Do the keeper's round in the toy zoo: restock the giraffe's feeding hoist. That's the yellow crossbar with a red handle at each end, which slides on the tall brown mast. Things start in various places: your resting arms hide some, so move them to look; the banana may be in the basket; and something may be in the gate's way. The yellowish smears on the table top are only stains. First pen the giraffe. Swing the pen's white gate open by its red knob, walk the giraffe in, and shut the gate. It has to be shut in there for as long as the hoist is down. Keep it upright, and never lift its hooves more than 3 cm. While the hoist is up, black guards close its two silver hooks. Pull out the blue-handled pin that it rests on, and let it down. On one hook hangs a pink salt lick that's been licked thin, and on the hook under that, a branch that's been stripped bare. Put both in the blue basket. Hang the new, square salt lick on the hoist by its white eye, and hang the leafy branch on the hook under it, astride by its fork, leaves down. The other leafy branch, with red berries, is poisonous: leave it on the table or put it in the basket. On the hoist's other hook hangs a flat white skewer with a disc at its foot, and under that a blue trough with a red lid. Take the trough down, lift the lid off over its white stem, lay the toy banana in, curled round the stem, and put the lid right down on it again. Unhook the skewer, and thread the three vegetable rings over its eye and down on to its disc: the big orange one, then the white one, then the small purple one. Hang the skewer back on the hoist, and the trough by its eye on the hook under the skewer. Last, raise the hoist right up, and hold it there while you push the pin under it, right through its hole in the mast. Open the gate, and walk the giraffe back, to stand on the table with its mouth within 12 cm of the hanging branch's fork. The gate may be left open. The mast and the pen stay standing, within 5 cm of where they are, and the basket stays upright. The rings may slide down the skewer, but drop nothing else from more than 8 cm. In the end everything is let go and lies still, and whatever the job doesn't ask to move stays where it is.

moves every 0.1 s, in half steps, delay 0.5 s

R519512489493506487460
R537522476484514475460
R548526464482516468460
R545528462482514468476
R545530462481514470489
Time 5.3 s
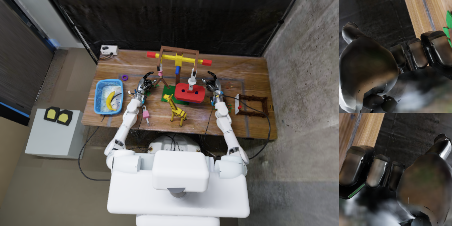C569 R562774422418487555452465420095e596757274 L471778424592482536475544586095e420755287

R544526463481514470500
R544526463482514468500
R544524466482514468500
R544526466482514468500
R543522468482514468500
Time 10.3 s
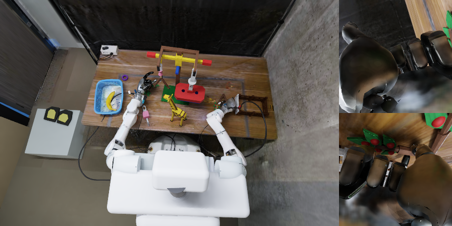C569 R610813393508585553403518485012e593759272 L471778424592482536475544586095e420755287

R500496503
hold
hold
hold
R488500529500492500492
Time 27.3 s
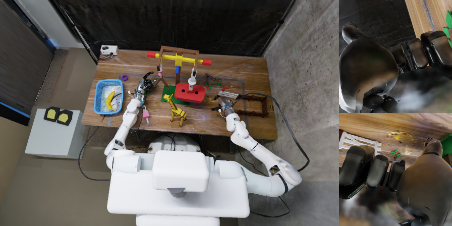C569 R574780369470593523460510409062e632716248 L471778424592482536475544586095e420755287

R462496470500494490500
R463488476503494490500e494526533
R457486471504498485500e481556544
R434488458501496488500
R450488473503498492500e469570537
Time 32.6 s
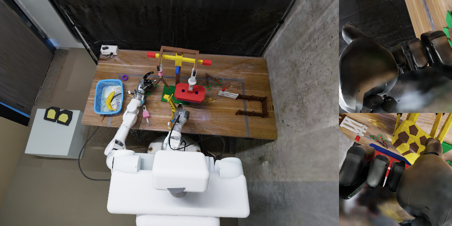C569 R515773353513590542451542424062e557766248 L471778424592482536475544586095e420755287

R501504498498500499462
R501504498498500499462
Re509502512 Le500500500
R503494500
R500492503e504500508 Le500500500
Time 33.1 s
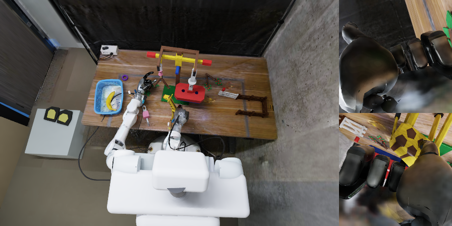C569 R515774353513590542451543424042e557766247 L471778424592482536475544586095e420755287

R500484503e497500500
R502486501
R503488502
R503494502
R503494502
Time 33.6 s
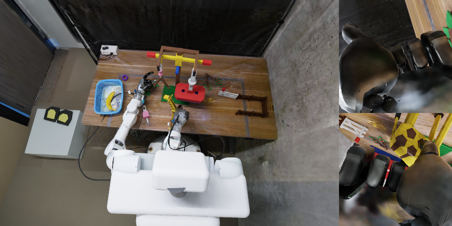C569 R515774353513590541451542424042e557766248 L471778424592482536475544586095e420755287

R503494502
R503496502
hold
hold
hold
R530498498502496501490
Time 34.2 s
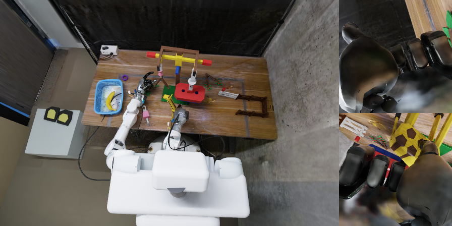C569 R515772353513590541451542423042e558766248 L471778424592482536475544586095e420755287

R559498496502492501490
R581498494501492498490e583496458
R555496498e543492452
R556504490498496499490
R563510491497492500490
R582500498500490497490e602476483
R556496500500494497490e565482482
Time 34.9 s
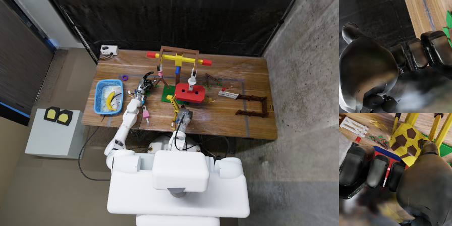C569 R521772352511590542453542422042e566766247 L471778424592482536475544586095e420755287

R556498500500496497490
R563504504500492500490
R584498510501492498490
R558494507501494496490
R555494510502494494490
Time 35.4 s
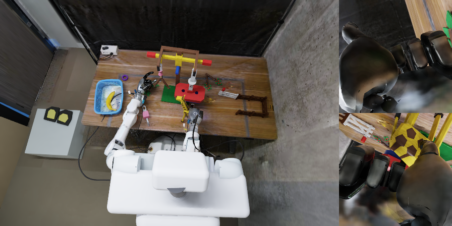C569 R536772352509590542458542419042e584763242 L471778424592482536475544586095e420755287

R562498515501492498490e585436505
R581496520501492496490e598412505
R557492512
R557494512501496496490
R562498518500492500490
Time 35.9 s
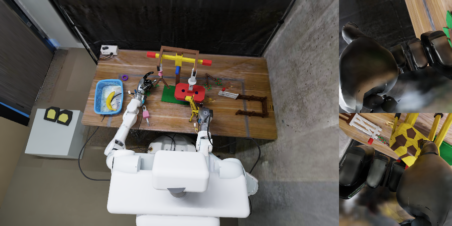C569 R550772353506591542463541417042e604754243 L471778424592482536475544586095e420755287

R580496524501492496490e560396478
R555490518502494494490e526442467
R560498514501498496490
R565508518498494499490
R583500527500496497490
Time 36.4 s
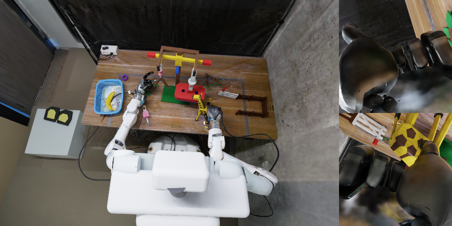C569 R563773357502591542467540414042e621738244 L471778424592482536475544586095e420755287

R565500515
R562504518498500499490
R560504527498494499490
R583498537501496498490
R563496526
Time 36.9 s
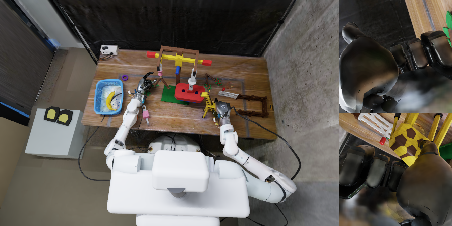C569 R576771363500590543475542413042e628722237 L471778424592482536475544586095e420755287

R557496527500500500490
R557498534500496500490
R575494544501496498490
R557490534
R554490532501498498490
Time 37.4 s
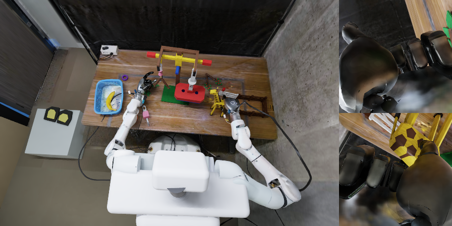C569 R590772369499590543479542412042e629719232 L471778424592482536475544586095e420755287

R556492536500494500490
R575490544501496498490
R584486535
R583488524
R572490515503500500490e500506510
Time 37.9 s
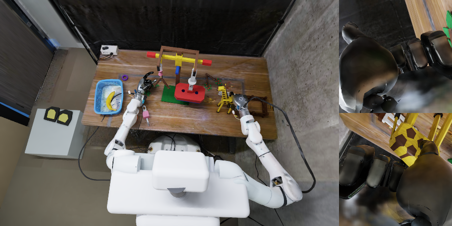C569 R602773375497591542482541410042e630718234 L471778424592482536475544586095e420755287

R571490507e498508506
R577490502
R576490501
R574490500
R572490498
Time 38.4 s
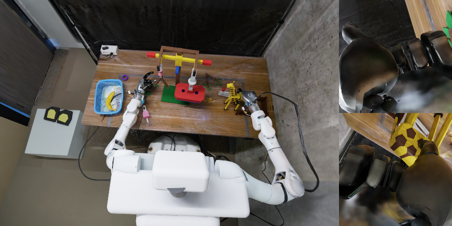C569 R618773381496591541486540410042e631716238 L471778424592482536475544586095e420755287

R570490499
R572490498
R570488499e502504520
R571488500e501506521
R559488503
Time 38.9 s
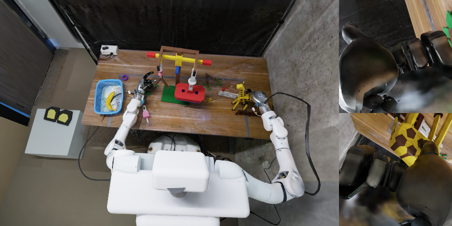C569 R634773380496591542487541410042e631716240 L471778424592482536475544586095e420755287

R548490504
R539490502
R532492502
R525492504e497512513
R520492503e496516512
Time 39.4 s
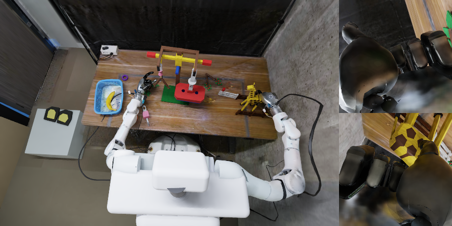C569 R649773378496591541487541410042e632716243 L471778424592482536475544586095e420755287

R518486506
R515492507
R508502506
R505508504
R503502505e496516505
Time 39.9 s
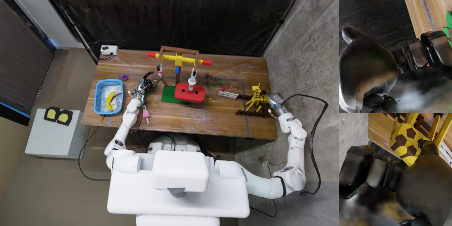C569 R657774377496591541487540409042e632715246 L471778424592482536475544586095e420755287

R503500502e496514502
R504498501
hold
hold
hold
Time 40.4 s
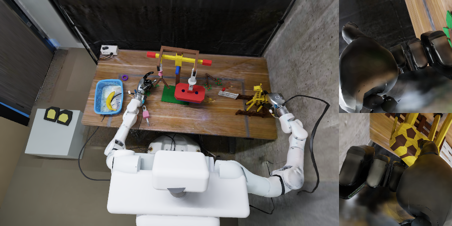C569 R659774378496591542486542410042e632717248 L471778424592482536475544586095e420755287

hold
R503500500499502502526 L497500472509494512460
R502500501499502502526 L492500445519490525460
R502472501500500500522 L494502427522490530473
R499446502 L495506425521490529491
R494430488500500503487 L499502430520490526500
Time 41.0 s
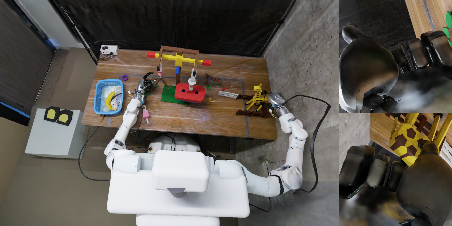C569 R659774378496590543486542410042e631719248 L471778424592482536475544586095e419755286

R490432474498502506487 L499498436519490525500
R493458474499502504494 L500498454512494517500
R486480459500502510500 L501494463509494515500
R477492439498504516500 L499490466512492517500
R474492426495506519500 L500488462515492520500
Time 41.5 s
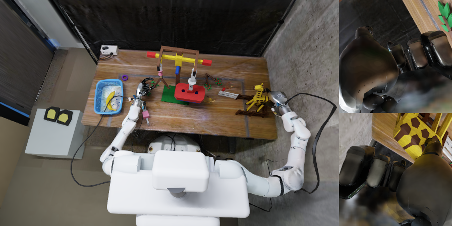C569 R659767378496591542485541410059e632718246 L469776412590496542459521589043e414756276

R458500440494508521500 L500488462515492520500
R442506454496508522500e468532440 L503484464514492518500
R428512462496506522500e468532447 L504480465514492518500
R428516485497506520500 L505478468514492518500
R426518503495506519500 L506478469514492518500
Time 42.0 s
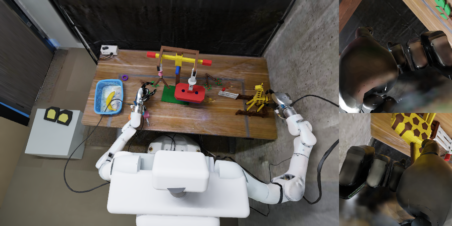C569 R655757369489590542480539410051e630719236 L470774401587506549451501587043e410755267

R420524511495504519500 L507478472514492518500
R441518507497502513500 L505486481509494512500
R448520515497502513500 L505484484509494512500
R442520528497504513500 L508478481510494516500
R429522536498502516500 L510470477514492518500
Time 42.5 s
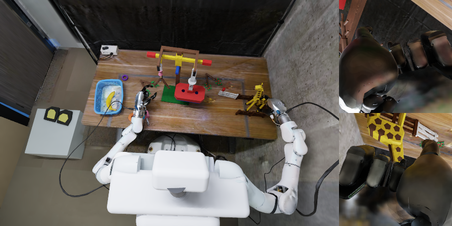C569 R642758361476589540467531411050e624725224 L471770393582514556447481582043e408753260

R443514527499500512500 L505480484509494512500
R450514532499502512500 L508480486509496512500
R447518542500502513500 L510474485512494517500e513506477
R435522548499502514500 L512468481515492517500e517510472
R453514534499500512500 L505480487508492509500
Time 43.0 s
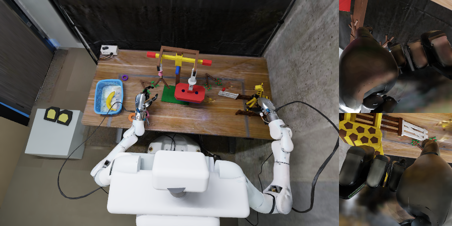C569 R628763365467586539459524412050e622728224 L473765388576519562446465576043e407752256

R454510540500500510500 L507480491509494512500
R455516551499504512500 L511472489512494517500
R446522556498502516500 L515466487515492517500e515508481
R460512542500500510500 L513478487510494510500e520510480
R472510549500502510500 L510478490507494511500
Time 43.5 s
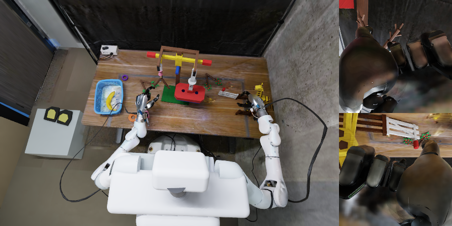C569 R617768374459583539454518413050e621732230 L476759384570522568448450569043e408753252

R470514561497504513500 L511472493510492516500
R466518570498504516500 L517464491515492517500
R475506551501502511500 L516478492510496510500
R482506555500504513500 L517476495509496512500
R485514565498506516500 L518470496510494516500e519510495
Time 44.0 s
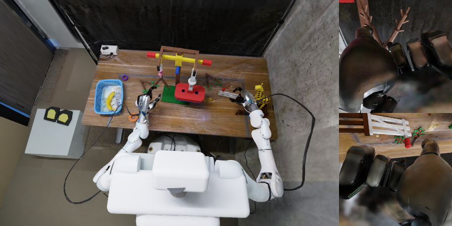C569 R607773384453579539450512414050e621736240 L479753382563524574452437561043e410754249

R481516576496506518500 L522464494513494515500e522512494
R484506556500502513500 L511474499510494510500
R489496530501500506500 L518470499513492515500
R495496509 L531456499519490525500
L540446501522488527500
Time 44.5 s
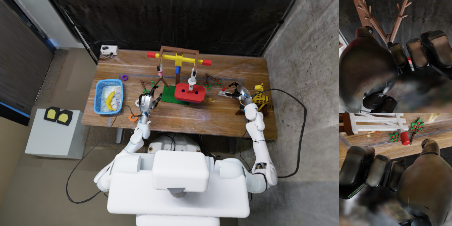C569 R603777398446574539446505416050e619741252 L482747380555525580458425552043e412755248

L539446505523488526500
L541452509523490526500
L543454513522490527500
L542460518521488529500
L542460520522488527500
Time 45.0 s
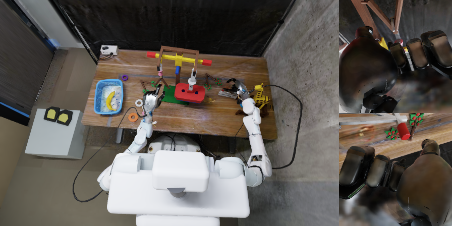C569 R601778406442571540444500417050e617744261 L488738379544523587470412538043e415757250

L541466522520490526500
L534472522518492522500
L526478518515492517500
L516488512508496509500
L514492508505496507500
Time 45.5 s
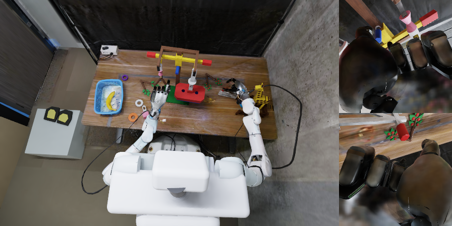C569 R600779406441571539444500417050e617744261 L498727382530514595492402517042e420760258

L514492508505496509500
L515490510507496508500
L513490510507498508500
L511492509507498508500
L511492509507496508500
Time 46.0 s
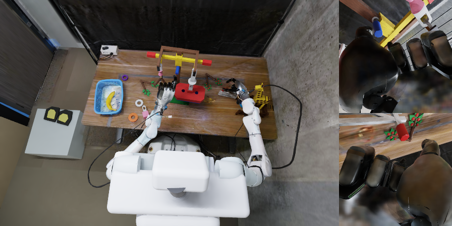C569 R600779406441571539444500417050e617744261 L504722385522506597507400504042e423761266

L514494508504496508500
L509496505
L503498502
hold
hold
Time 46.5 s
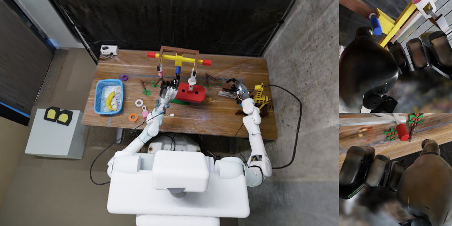C569 R600779406441571539444500417050e617744261 L507719387519501598515401499042e425762269

R501522498
R501546496
R502556494
R501552496
R502538497
R501530498
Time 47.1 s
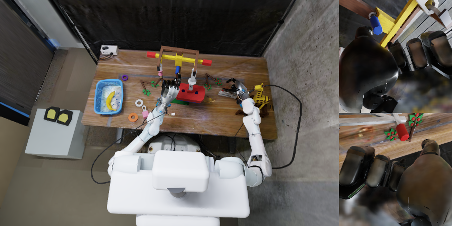C569 R600779406441571539444500417050e617744261 L508719388517501599517402498042e426762270

R500516500502500501460
R500508500502500501460
R503502500500502500477
R503502500500502500485
R503502500501500498485
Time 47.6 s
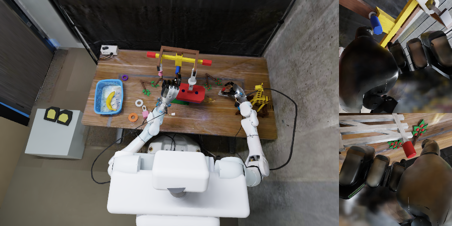C569 R600789405441571539445500417050e615746261 L508719388517501599517402498042e426762271

R503502500501500498485
R499502469
R497502439
R498504448
R508504445
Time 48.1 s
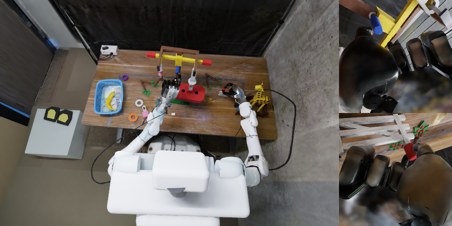C569 R600790406441570539444500417018e614746261 L508719388517501599517402498042e426762271

R512502433
R512504446
R521504448
R528502438
R525504451e510478457
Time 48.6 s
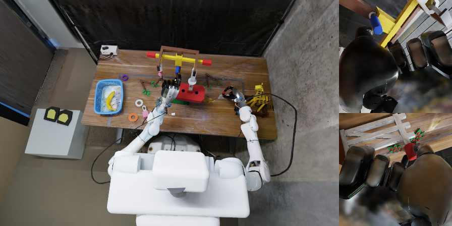C569 R599790397441570540444500417018e615746253 L508719388517501599517402498042e426762271

R533504455e511476463
R543504448
R538504458
R546504465
R551502464
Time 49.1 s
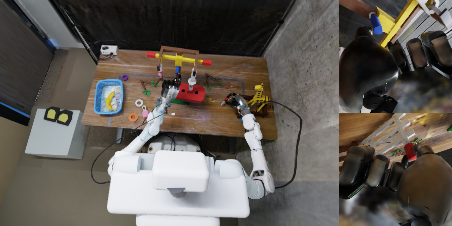C569 R603790384441570540444500417018e616743241 L508719388517501599517402498042e426762271

R550504468
R546504477
R541502484
R538502487
R531502489
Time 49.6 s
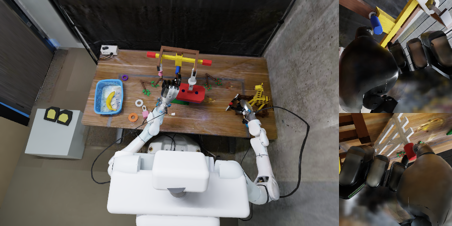C569 R611790375441570539445501416018e618739234 L508719388517501599517402498042e426762271

R523502493
R519502495
R519502495
R522502494
R521502496
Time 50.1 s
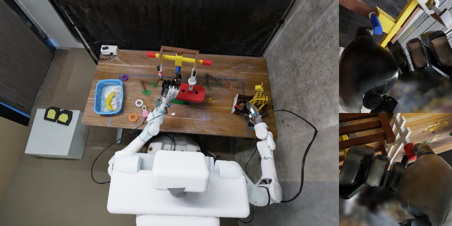C569 R619790371441570540445500417018e619737232 L508719388517501599517402498042e426762271

R519502495
R515502497
R510502497
R508502499
R508502499
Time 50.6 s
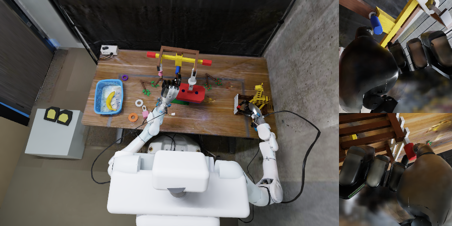C569 R623790370441570540445501417018e619736233 L508719388517501599517402498042e426762271

R508502499
R508502499
R508502499
R506502499
R506502499
R504502498
R503502500
R503502500
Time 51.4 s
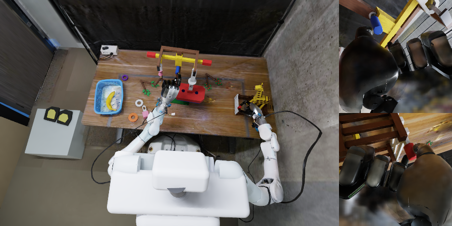C569 R625790369441570539445501417018e620736233 L508719388517501599517402498042e426762271

R503502500
R503502500
R503502500
R503502500
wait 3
R501502498500500500530
R501502498500500500530
R501502498500500500522
R492494501502498501505
R490494503
R492494501
R492496501
R486452505502498504506
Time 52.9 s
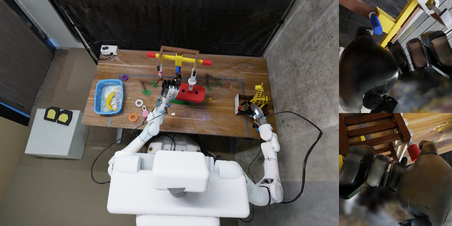C569 R627791369442571540444500417040e620736233 L508719388517501598517402498042e426762271

R482412506502496507506
R456394514507492513500
R435406518510488520500
R418416520512486527500
R419414526515488530500
R419408528515486530500
R421408530514486531500
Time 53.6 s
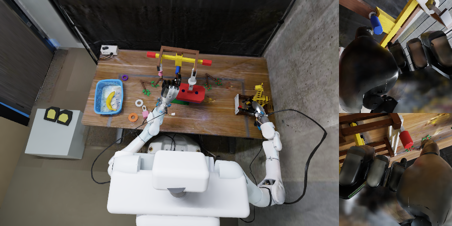C569 R625781370439568540444499417047e620735232 L508719388517501598517402498042e426762271

R426404533515486532500
R427402535515486532500
R430402534515486532500
R432398535517486531500
R430398537517486531500
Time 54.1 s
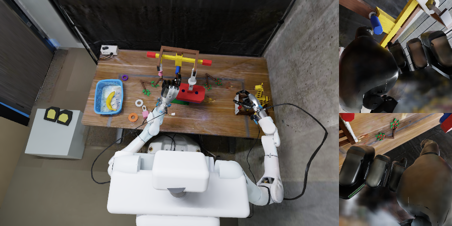C569 R607760376421548539453495412047e620736234 L508719388517501598517402498042e426762271

R430398537517486531500
R428398537515484532500
R426398536515486532500
R424400535517486531500
R423402534517486531500
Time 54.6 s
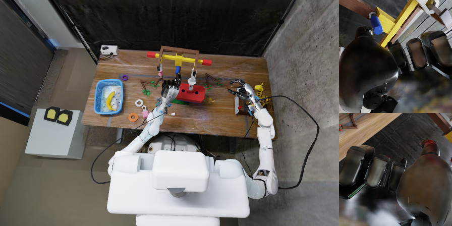C569 R592738384408520534464493407047e618741244 L508719388517501598517402498042e426762271

R420402534517486531500
R420402534517486531500
R448436518511492519500
R478468506507496508500
R496488499
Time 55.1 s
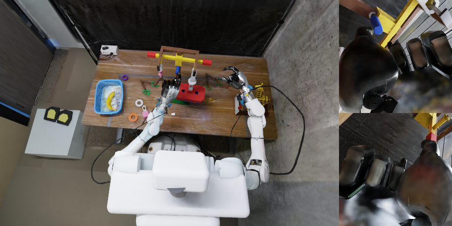C569 R576717393404491525475495403047e614747257 L508719388517501598517402498042e426762271

R497494498
R495494496
R495494496
R495494496
R495494496
